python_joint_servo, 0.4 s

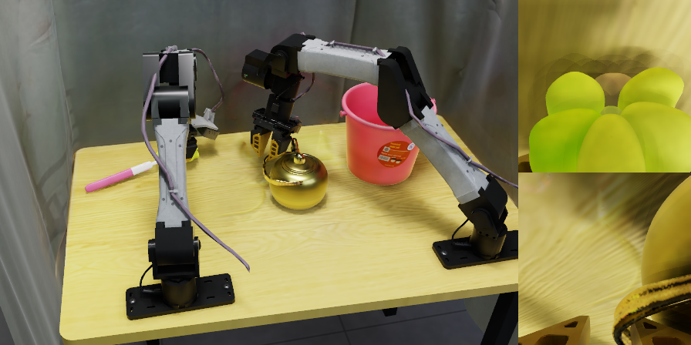R joints 46 140 135 -80 -20 87, 300 81 91, -20 30 -93, -66 -74 -9, 20. L joints -8 133 110 -71 -8 64, 429 277 24, -7 15 -99, -95 -31 2, 43. Camera -731 306 852, 78 -16 -61, -20 -98 0
right.servo_j([0.800, 2.443, 2.350, -1.404, -0.355, 1.524])
right.gripper.move(0.020)
left.servo_j([-0.133, 2.330, 1.914, -1.247, -0.132, 1.118])
left.gripper.move(0.043)

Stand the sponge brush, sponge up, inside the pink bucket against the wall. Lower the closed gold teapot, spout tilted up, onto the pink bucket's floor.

right.servo_j([0.810, 2.421, 2.286, -1.355, -0.340, 1.531])
right.gripper.move(0.010)
left.servo_j([-0.131, 2.328, 1.919, -1.253, -0.134, 1.124])
left.gripper.move(0.000)
